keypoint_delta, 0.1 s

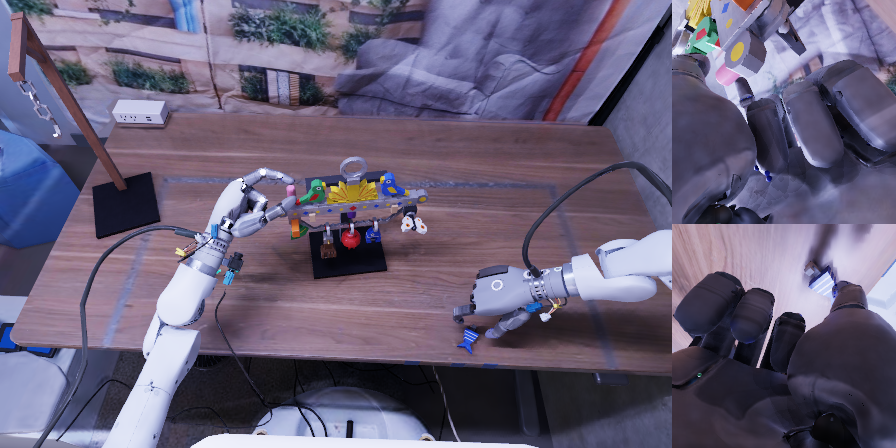R 283 828 340, -1 100 -1, 87 0 -50, 44, tips -53 -138 241, -50 -193 241, -19 -135 143, 4 -133 146, 21 -137 140. L -82 601 500, 99 2 12, -12 -5 99, 29, tips -81 147 216, -80 185 217, -35 141 113, -14 141 110, 7 145 107. Camera 881, 0 81 58, 100 0 0

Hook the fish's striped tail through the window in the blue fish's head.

R501506499503501495496501500t500500500i500500500m500500500r500500500 L500500500499500505500500496t500500500i500500500r500500500l500500500
